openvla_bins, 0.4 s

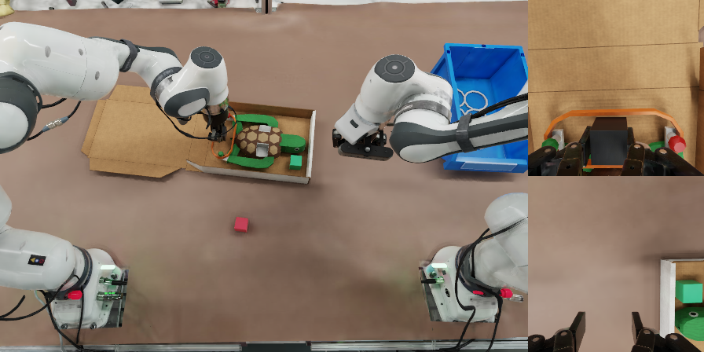R 245 -71 972, 0 38 92, -99 -11 4, 50. L -138 -138 1101, 1 35 94, 13 -93 35, 35. Camera 1036, 0 -36 -93

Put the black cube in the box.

128 128 128 128 128 128 146 128 131 136 128 128 128 1
